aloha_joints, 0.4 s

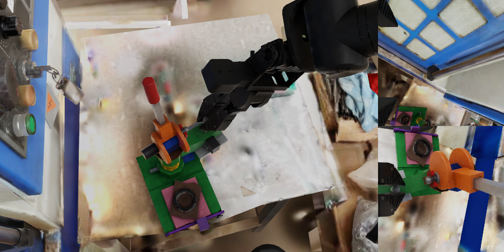R joints 14 -120 5 -129 -81 19 19, 396 -244 161, 24 44 -87, 89 -46 1, 11. L joints 136 39 -172 -118 -164 69 48, 265 234 528, 54 -9 -84, -16 -99 0, 108. Camera 169 35 1039, 26 -26 -93, -71 -71 0
[2.376, 0.675, -2.997, -2.066, -2.861, 1.204, 0.838, 1.00, 0.243, -2.096, 0.085, -2.249, -1.411, 0.331, 0.339, 0.11]

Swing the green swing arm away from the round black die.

[2.376, 0.675, -2.997, -2.066, -2.861, 1.204, 0.838, 1.00, 0.325, -2.111, 0.004, -2.186, -1.442, 0.327, 0.337, 0.00]
